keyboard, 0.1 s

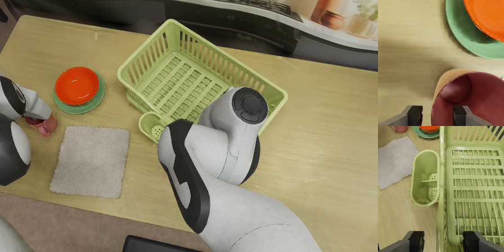R 36 766 289, -25 95 19, 61 0 80, 38. L -517 931 408, 3 100 -1, 98 -3 -21, 30. Camera 1016, 0 93 37, 100 0 0

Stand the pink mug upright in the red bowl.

R> z3 L> z2
